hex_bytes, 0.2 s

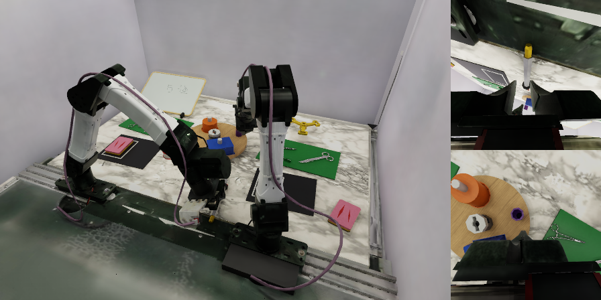R 70 596 935, -6 71 71, 100 0 9, 0. L -24 628 614, 32 94 9, -92 29 25, 35. Camera 673, 0 59 80, 100 0 0

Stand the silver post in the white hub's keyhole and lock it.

80B8067F47FB80E7F7FFF80081E8557D5805808985
